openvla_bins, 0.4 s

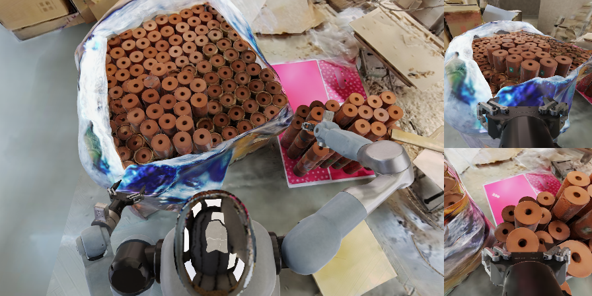R 469 -105 1373, 14 -14 98, 97 24 -10, 96. L -364 140 1106, 17 -54 82, 98 17 -9, 104. Camera 1653, 0 -36 -93

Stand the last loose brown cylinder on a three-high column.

127 122 93 128 128 128 240 128 128 128 128 128 128 255
